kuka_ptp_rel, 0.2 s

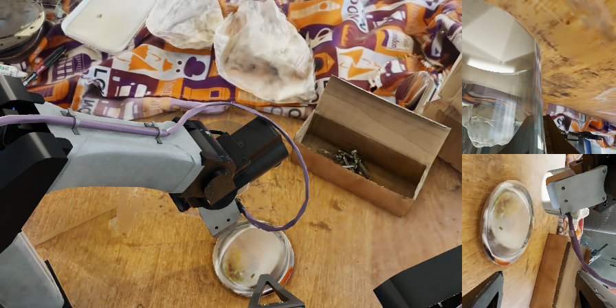R joints 120 90 32 -62 61 34, 65 -52 89, 88 23 -42, 40 11 91, 54. L joints -50 94 47 -33 -38 93, 266 78 64, 57 28 -77, -60 78 -16, 6. Camera -136 -28 760, 53 6 -85, 11 -99 0

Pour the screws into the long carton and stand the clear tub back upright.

R: GRIP(55.5)
L: PTP_REL {A1 -0.09, A2 0.11, A3 0.09, A4 -0.07, A5 -0.15, A6 -0.16}
L: GRIP(0.0)
